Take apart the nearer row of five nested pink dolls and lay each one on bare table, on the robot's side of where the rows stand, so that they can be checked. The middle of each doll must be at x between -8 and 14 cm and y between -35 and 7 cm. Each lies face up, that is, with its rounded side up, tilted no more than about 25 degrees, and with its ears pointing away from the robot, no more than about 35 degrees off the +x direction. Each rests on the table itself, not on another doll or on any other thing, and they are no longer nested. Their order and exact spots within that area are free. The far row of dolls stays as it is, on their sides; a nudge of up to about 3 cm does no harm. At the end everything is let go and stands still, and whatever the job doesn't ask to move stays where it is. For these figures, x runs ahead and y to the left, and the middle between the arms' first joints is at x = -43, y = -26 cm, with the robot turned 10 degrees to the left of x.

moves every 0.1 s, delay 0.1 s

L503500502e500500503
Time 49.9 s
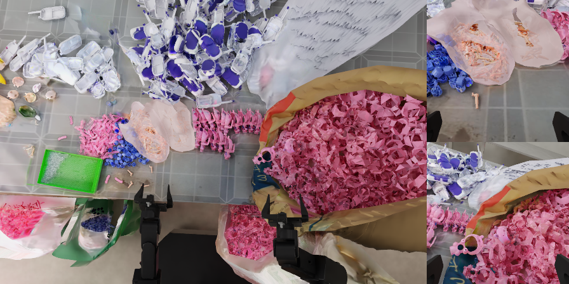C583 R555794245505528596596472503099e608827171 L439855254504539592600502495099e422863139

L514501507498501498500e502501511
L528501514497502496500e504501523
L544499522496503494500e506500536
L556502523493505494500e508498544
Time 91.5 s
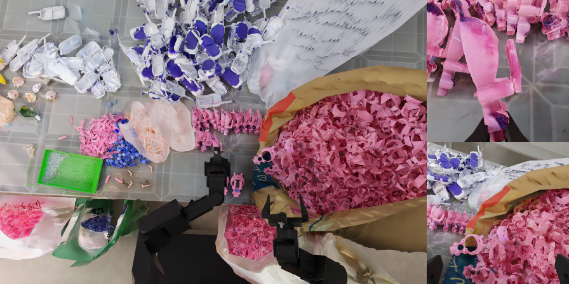C583 R555794245505528596596472503099e608827171 L501863282507579561600493498012e437826215

L489486468495505480500
L489488468495505480500
L486489468495503481500
L486491469495503481500
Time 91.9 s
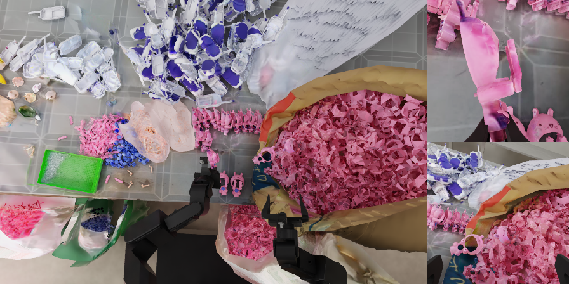C583 R555794245505528596596472503099e608827171 L497861269532580551594466495012e422835205

L487492470496504480500
L484495473496503481500
L483497475495502483500
L487497487498500490500
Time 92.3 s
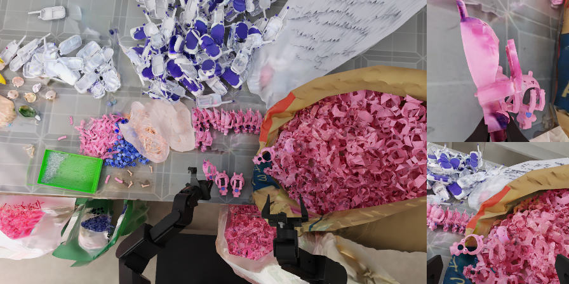C583 R555794245505528596596472503099e608827171 L494861256556572541580440494012e412845190

L489497490499500491500
L492498487498502489500
L487502488498501491500
L489504491497500494500
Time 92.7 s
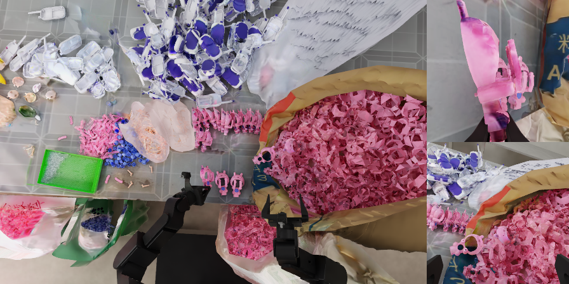C583 R555794245505528596596472503099e608827171 L491861250568564536570428495012e409849180

L492501496498500494500
L495500498499501494500
L492506498498500495500
L492509498497500495500
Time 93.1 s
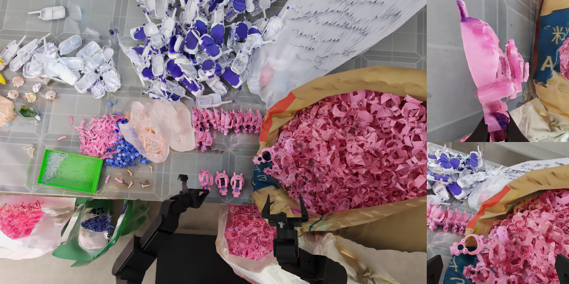C583 R555794245505528596596472503099e608827171 L491862247575557533562422495012e407851175

L490511498497499496500
L491510498497500496500
L492507500498499498500
L492506503
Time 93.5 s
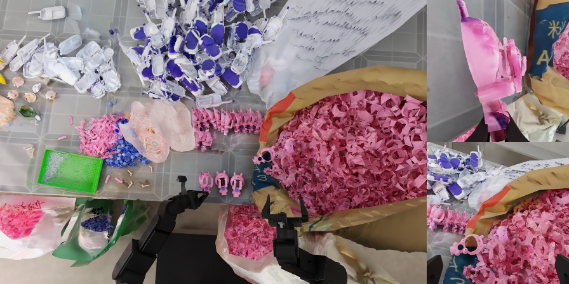C583 R555794245505528596596472503099e608827171 L490864245580552531556417497012e407852171

L494503503
L494502503
L494502502
L494502502
L494502502
L494502502
L494502502
L494502502
L495502502
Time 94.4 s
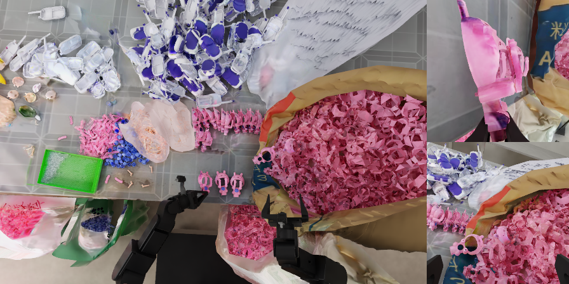C583 R555794245505528596596472503099e608827171 L489864246579553531556417497012e406853170

L497501501
hold
hold
L500508501499501500500
L500515501
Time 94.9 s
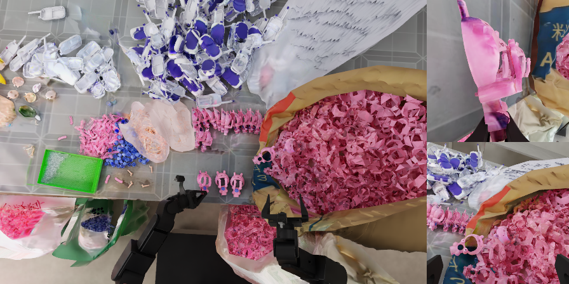C583 R555794245505528596596472503099e608827171 L489865246579553531556417497012e406852170

L500517500
L501514498
L503506498499500499540
L503502499499500499540
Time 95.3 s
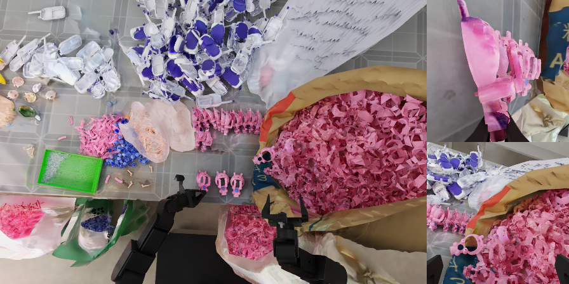C583 R555794245505528596596472503099e608827171 L488870247579553531557418498018e406853169

L504500498499501499527
L504500499500501499507
L504500499
L504501499
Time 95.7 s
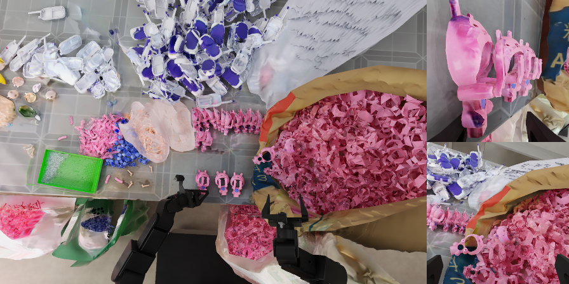C583 R555794245505528596596472503099e608827171 L488870246579553531556417498051e406853169

L504500499
L496503496
L489506493
L479503491503500508500
L476496492507500515500
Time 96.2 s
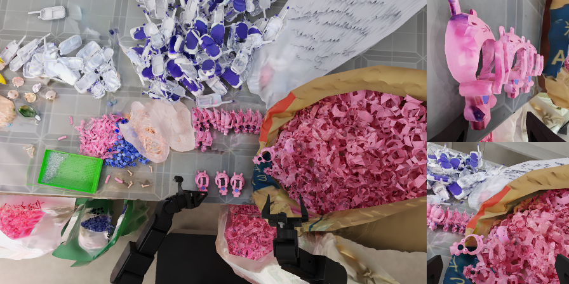C583 R555794245505528596596472503099e608827171 L485871245578554531557418498051e404852168

L488478499511502517495
L504469502512504516495
L515464514513505515492
L514468521513504516492
